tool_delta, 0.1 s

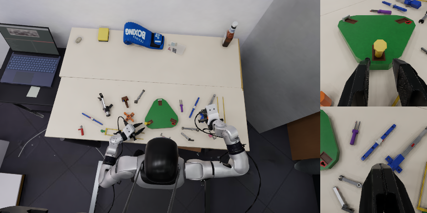R 248 921 278, -19 76 62, 96 2 28, 0. L -90 1030 242, 80 27 54, 56 -1 -83, 26. Camera 1079, 1 94 33, 100 -1 0

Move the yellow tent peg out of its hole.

R504504498499501500500 L497500515500499500501
